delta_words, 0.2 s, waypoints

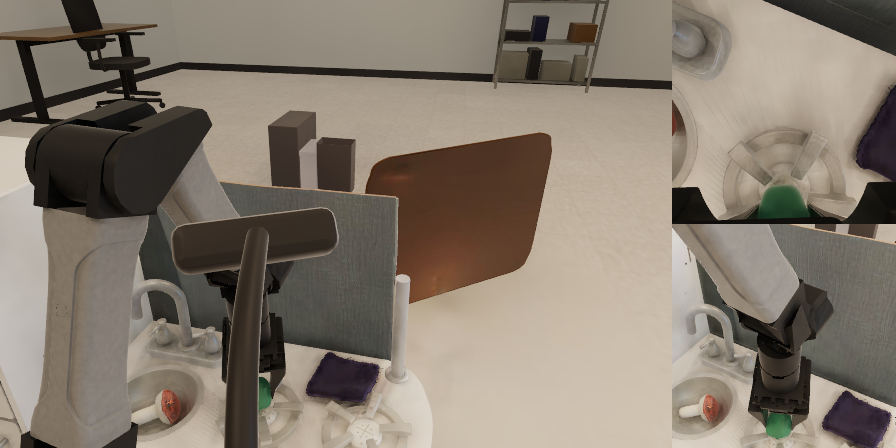R -124 565 539, -4 97 26, 99 0 15, 40. Camera 616, 0 45 89, 100 0 0

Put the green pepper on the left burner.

R left 2 down 9 near 2 ccw 1 tipleft 1 open 21
